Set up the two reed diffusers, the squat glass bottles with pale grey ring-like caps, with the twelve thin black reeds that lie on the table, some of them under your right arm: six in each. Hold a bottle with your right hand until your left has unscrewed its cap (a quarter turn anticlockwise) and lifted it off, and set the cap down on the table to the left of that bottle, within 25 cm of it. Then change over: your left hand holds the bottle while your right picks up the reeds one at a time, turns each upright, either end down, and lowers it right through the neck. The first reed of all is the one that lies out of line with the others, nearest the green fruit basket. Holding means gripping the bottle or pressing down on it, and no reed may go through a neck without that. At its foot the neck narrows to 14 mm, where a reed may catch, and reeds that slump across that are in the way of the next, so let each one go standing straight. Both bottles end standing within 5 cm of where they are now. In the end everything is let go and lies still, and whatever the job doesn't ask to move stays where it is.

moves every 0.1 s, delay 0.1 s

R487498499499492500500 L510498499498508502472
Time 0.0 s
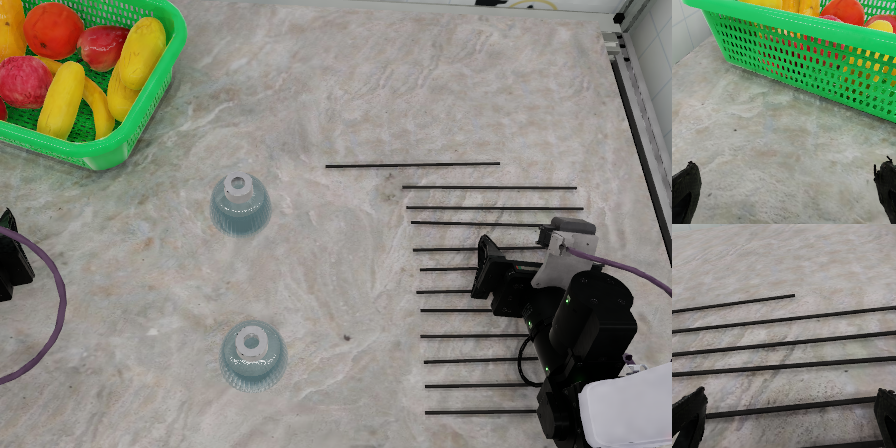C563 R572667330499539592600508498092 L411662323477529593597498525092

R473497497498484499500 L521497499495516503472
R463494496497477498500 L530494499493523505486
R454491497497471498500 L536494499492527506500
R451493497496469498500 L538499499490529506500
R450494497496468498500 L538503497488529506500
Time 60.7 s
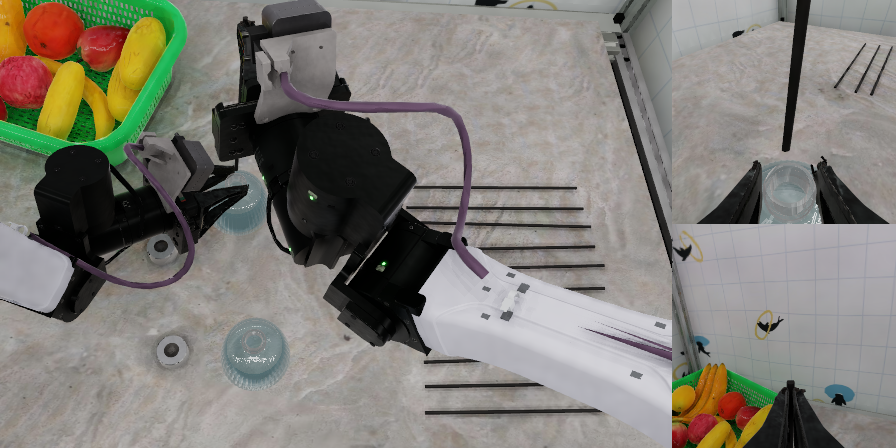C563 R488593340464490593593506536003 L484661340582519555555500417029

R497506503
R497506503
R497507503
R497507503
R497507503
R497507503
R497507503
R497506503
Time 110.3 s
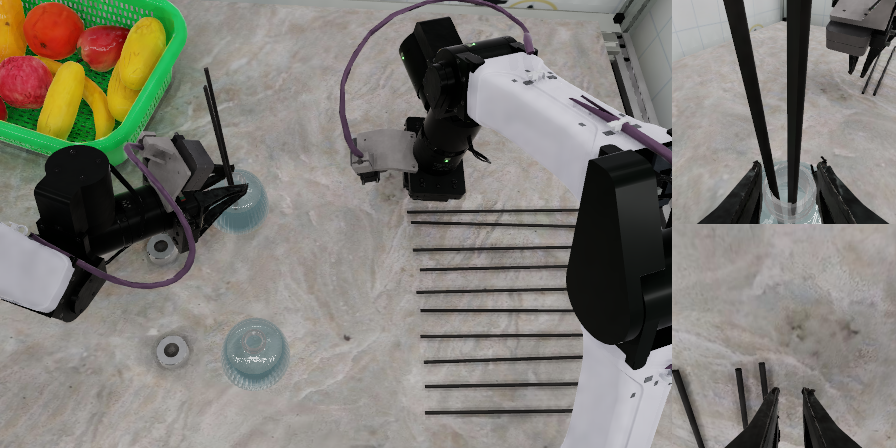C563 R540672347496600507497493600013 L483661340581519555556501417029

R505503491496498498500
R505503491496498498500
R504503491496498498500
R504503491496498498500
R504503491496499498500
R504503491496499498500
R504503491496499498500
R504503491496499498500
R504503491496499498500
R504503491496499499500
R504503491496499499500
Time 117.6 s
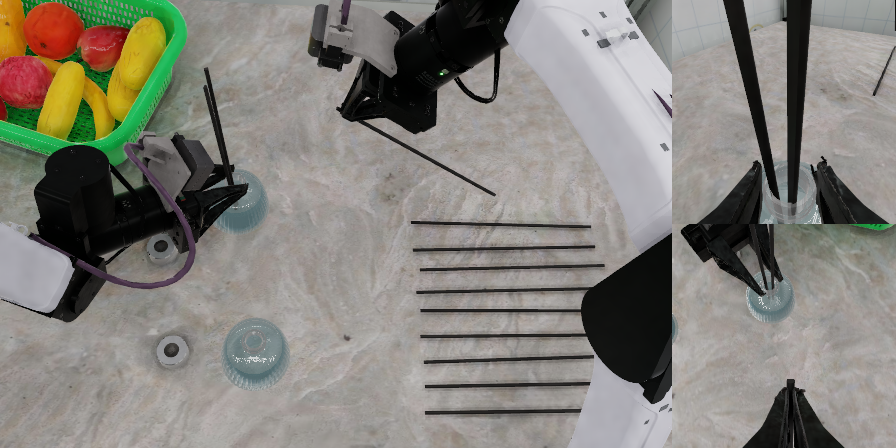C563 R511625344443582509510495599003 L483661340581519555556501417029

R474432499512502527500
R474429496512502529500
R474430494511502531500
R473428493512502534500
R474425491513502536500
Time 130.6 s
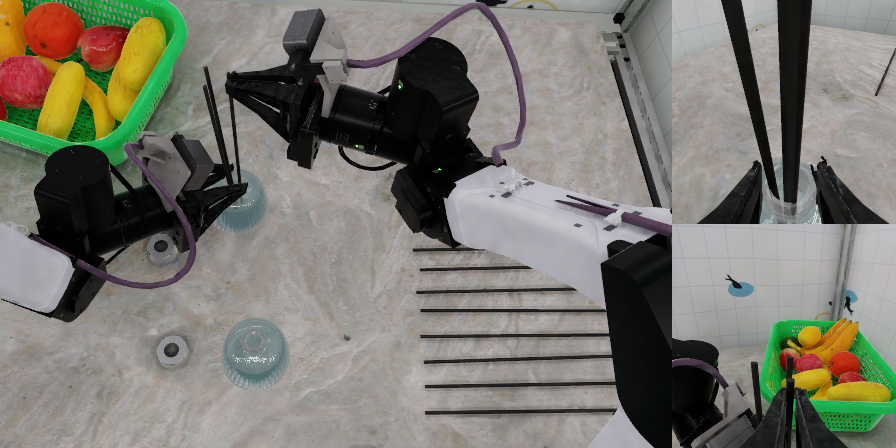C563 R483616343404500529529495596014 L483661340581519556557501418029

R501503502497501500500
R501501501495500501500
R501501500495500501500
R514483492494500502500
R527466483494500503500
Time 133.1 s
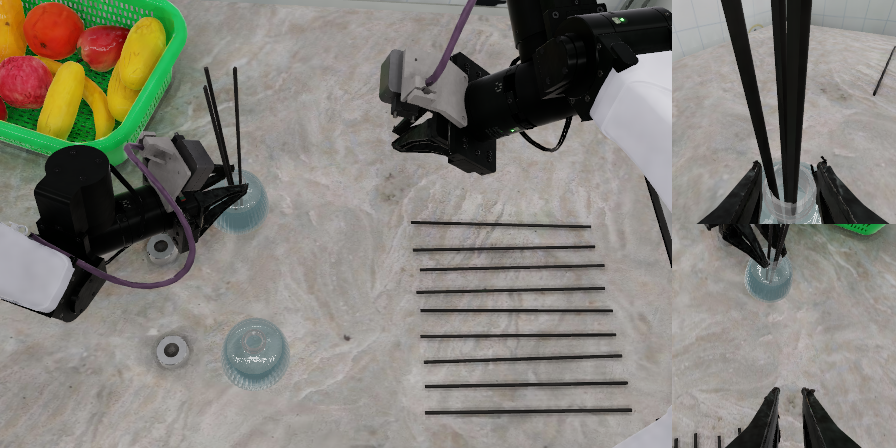C563 R528633339443580518504481598013 L483661340581519555556501417029

R524544484487498473500
R522543483488498473500
R522542483488499473500
R523541484488500473500
R523543484488500472500
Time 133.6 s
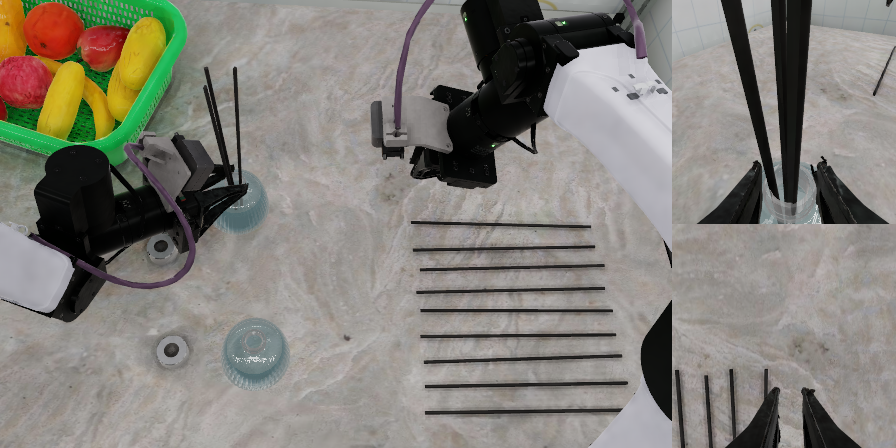C563 R535649341469594514494483598013 L483661340581519555556501417029

R522542484488500473500
R516530483490501480500
R511525485491503487500
R507521487493504493500
R504523488493504495500
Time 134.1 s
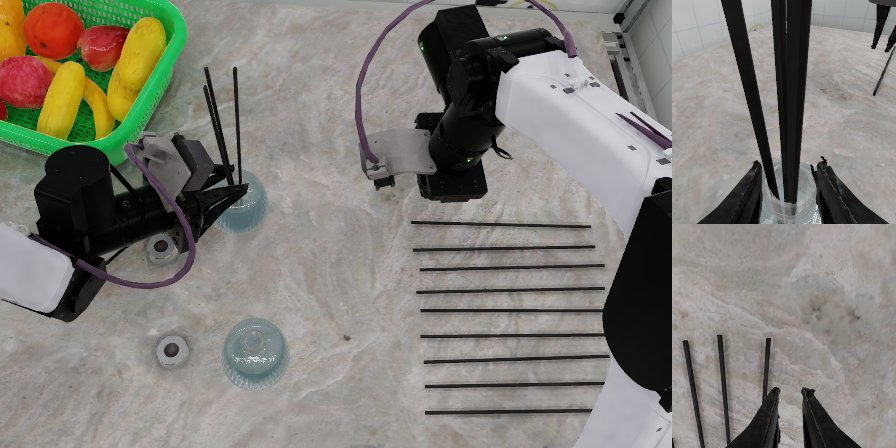C563 R541662342494599511487489598013 L483661340581519555556501417029

R502523486492504497500
R501521484491504498500
R500518483491504498500
R500517482491504498500
R500516482491504498500
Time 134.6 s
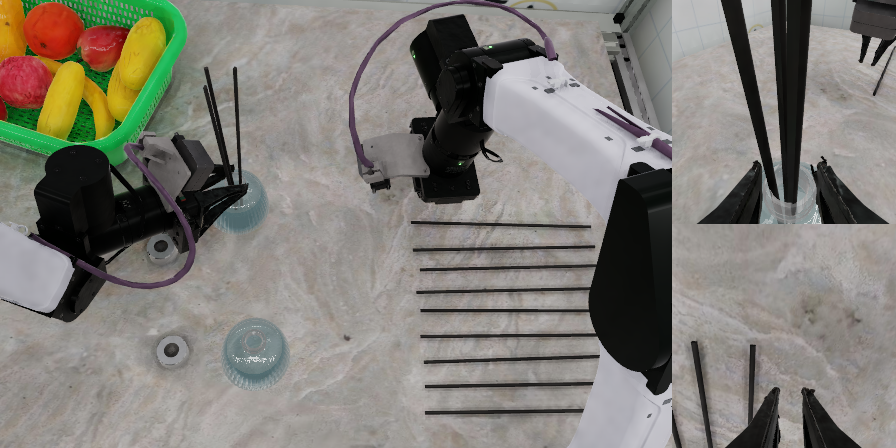C563 R541668345496599511487489598013 L483661340581519555556501417029

R500516481492504499500
R500516481492504499500
R500513480491504499500
R500510480491504499500
R500509479491504499500
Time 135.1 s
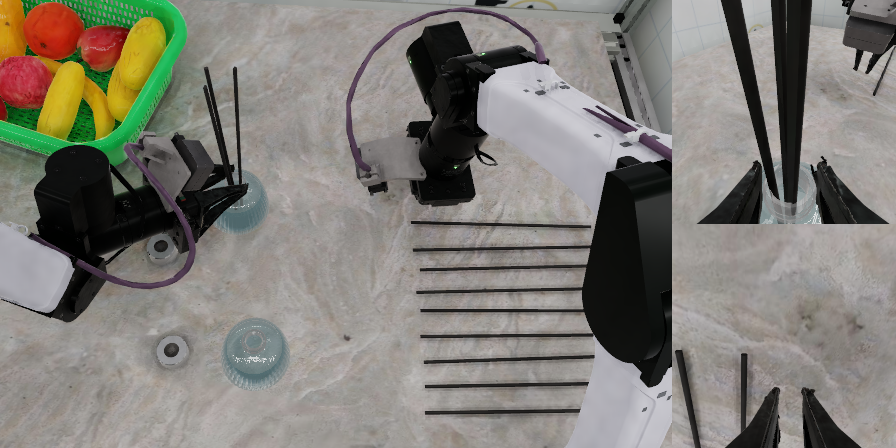C563 R541670345496599511486488598013 L483661340581519555556501417029

R500507479491504499500
R500506479491504499500
R500506478491504499500
R500506478491504499500
R500506478491504499500
R500506478491504499500
R500506478491504499500
R501506479491504499500
R502505480492504499500
R502504485494504499500
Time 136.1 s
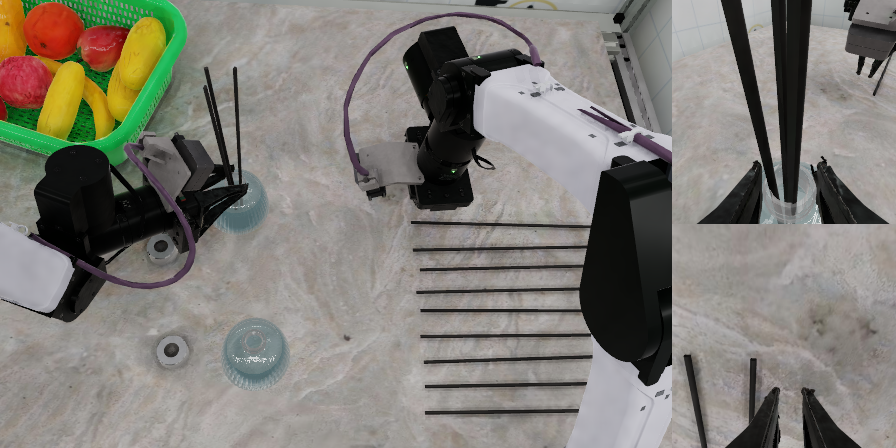C563 R541672343497600508487491599013 L483661340581519555556501417029

R502503488495503499500
R502501490496502499500
R502501490496502499500
R502501490496502499500
R501501490496502499500
R501501490496502499500
R502501490496502499500
R502501490496502499500
R502501490496502499500
R502501490496502499500
R502501490496502499500
R502501490496502499500
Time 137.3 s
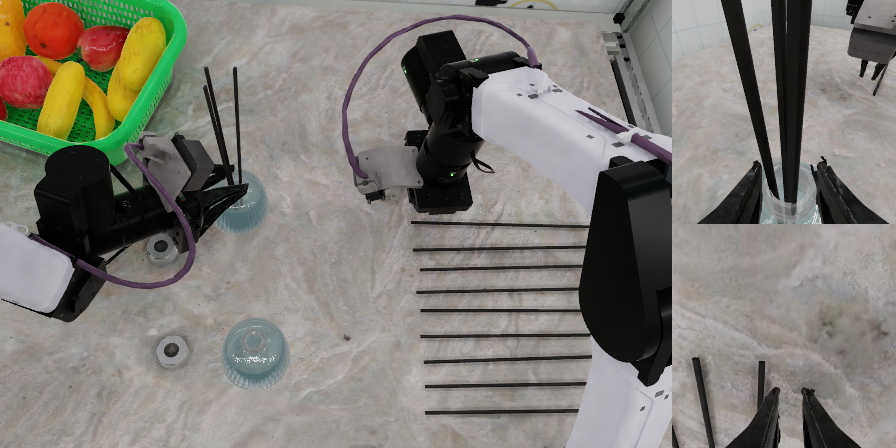C563 R541672343498600507488492599013 L483661340581519555556501417029

R502501491496502500500
R501500494497501500500
R501499497
hold
hold
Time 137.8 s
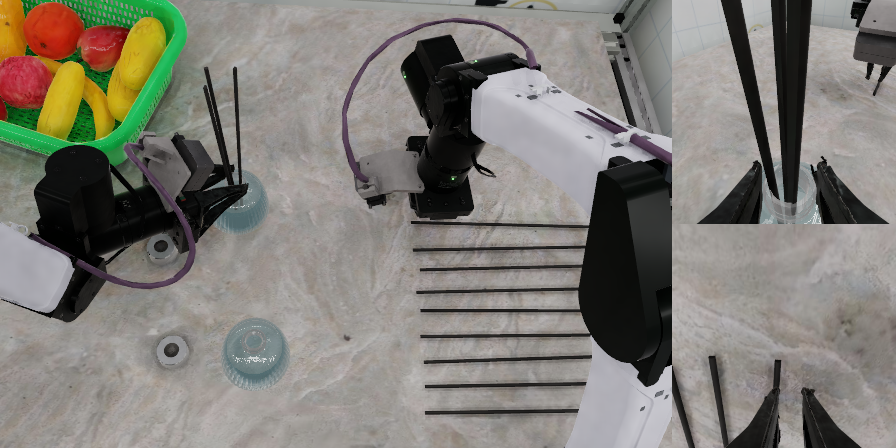C563 R542673340499600504489496599013 L483661340581519555556501417029

hold
hold
R500506498498505500515
R500514495496510499515
R501520494494509499508
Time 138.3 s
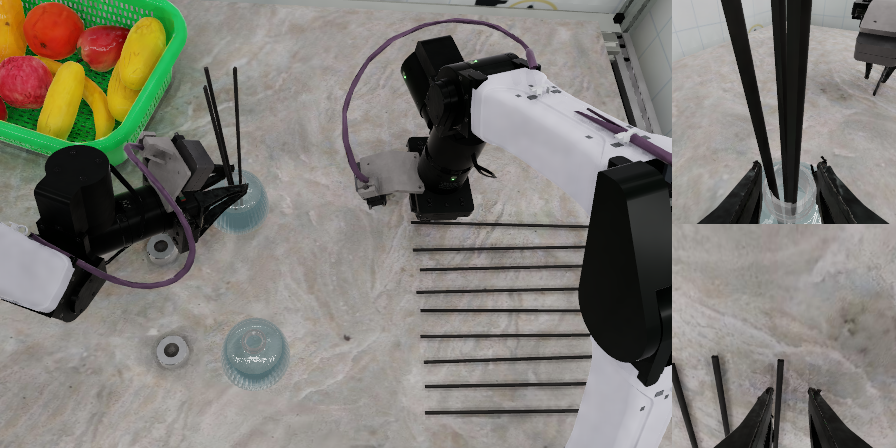C563 R542673340499600503491497600023 L483661340581519555556501417029

R501522493493506498500
R501522493493503498500
R501520493494502499500
R501521492494501498500
R502526491492501498500
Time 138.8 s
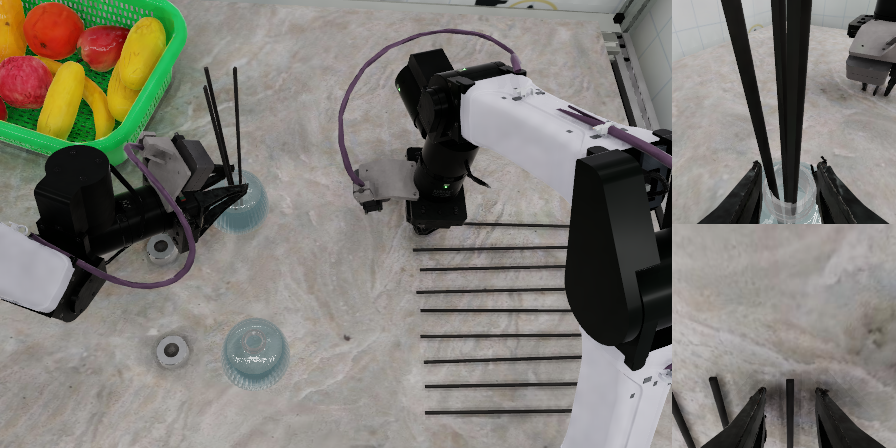C563 R542678339501600498498502600027 L483661340581519555556501417029

R502525491492500498495
R502525491493500498495
R502525490493500498493
R502525489493500499493
R502525488492500499493
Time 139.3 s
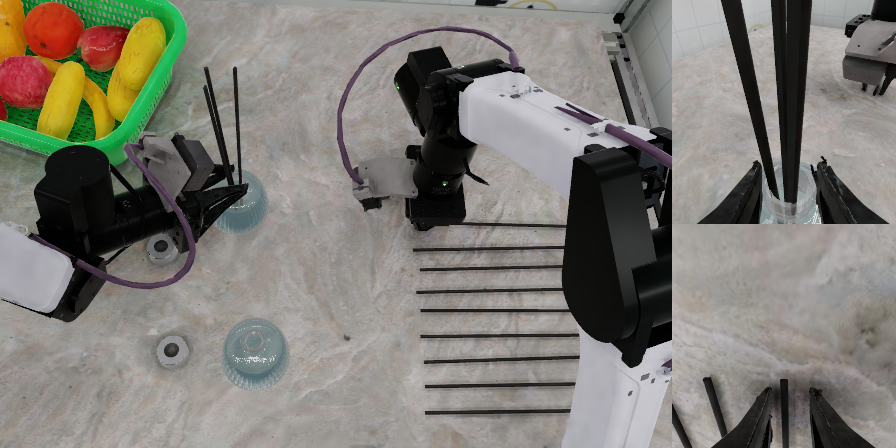C563 R542678340502600499498501600019 L483661340581519555556501417029

R502525486492500499493
R502525485491500499494
R502525484491500499495
R502525483490500499495
R502525482490500499495
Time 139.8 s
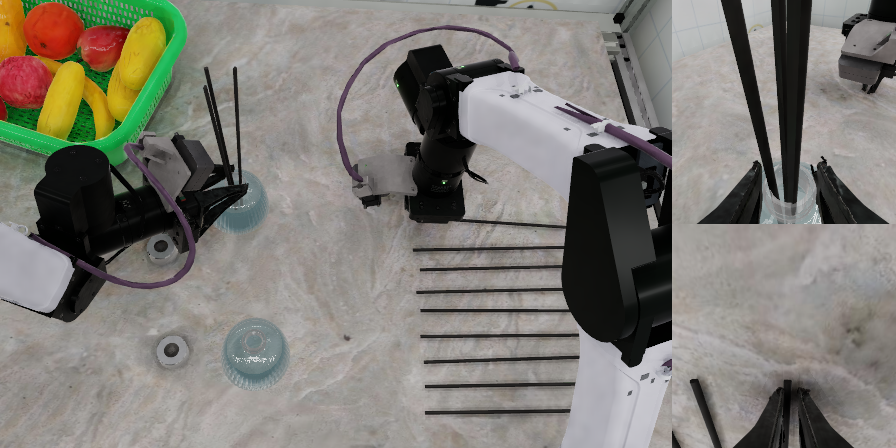C563 R542678341502600501498499600006 L483661340581519555556501417029

R502525481489500499495
R502525480489500499500
R502525480489500499500
R502525480489500499500
R501509483492500500506
R499493485494500501500
R498478487497500502500
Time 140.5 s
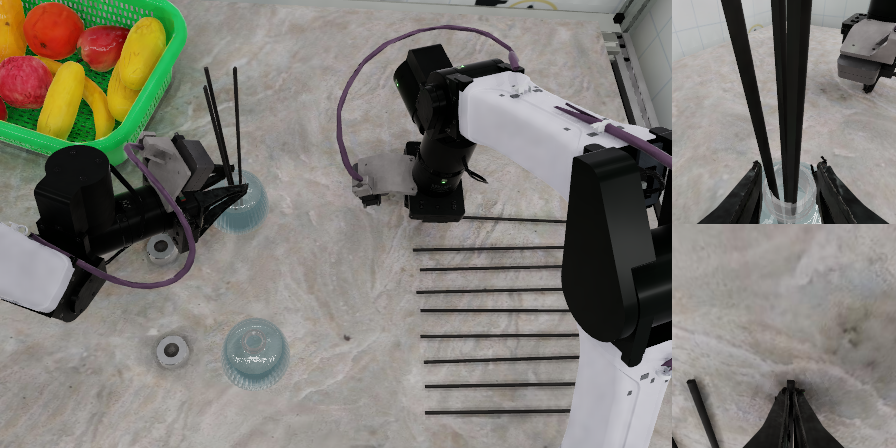C563 R542678341502600501498499600003 L483661340581519555556501417029

R496462490499500502500
R483443498504500509500
R470425506508501515500
R457417508511501522500
R465437503508501519500
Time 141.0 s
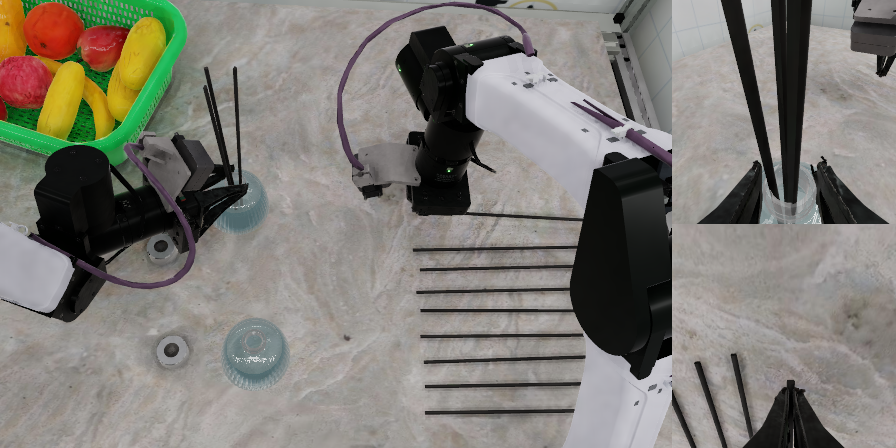C563 R538663340496600501499499600003 L483661340581519555556501417029

R462443498505501521500
R459441497504502523500
R451429501507502528500
R460439501508501523500
R462435499508501525500
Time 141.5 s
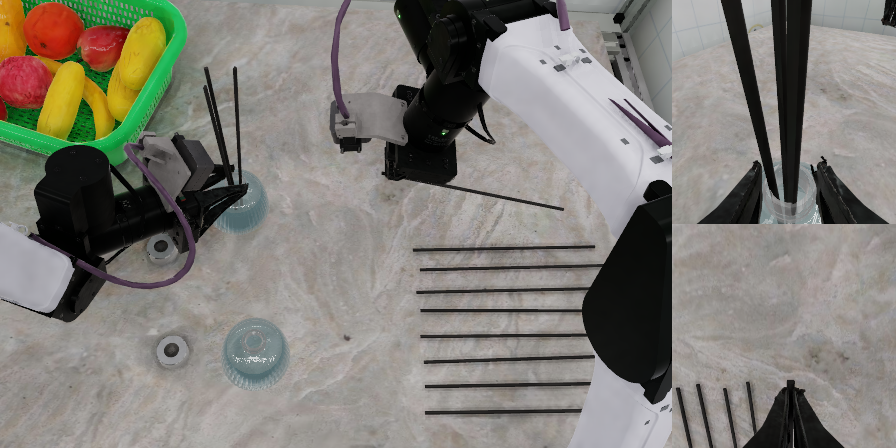C563 R525647340474596506502495600003 L483661340581519555556501417029

R461431498508502527500
R458423499510502531500
R466435498510501525500
R466431498511500527500
R465429500512501529500
